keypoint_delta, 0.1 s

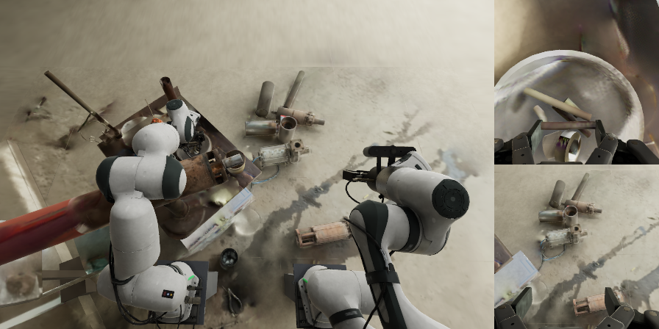R 364 712 287, 1 86 50, 100 1 -3, 89. L -304 1093 608, 1 100 1, 95 -1 30, 68. Camera 1121, -1 91 41, 100 2 0

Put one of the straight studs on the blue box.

L461444488461501478536499513
